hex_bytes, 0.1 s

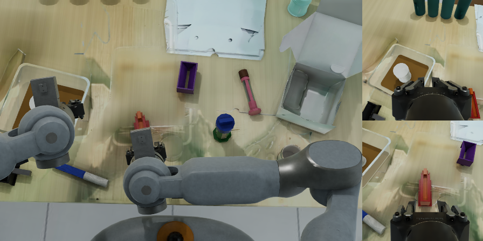R -91 1159 325, -10 87 48, 98 1 19, 47. L -262 1036 392, -10 86 51, 99 1 17, 17. Camera 1251, 0 95 32, 100 0 0

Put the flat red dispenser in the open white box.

80680880F80080080088B800800800800800800D71
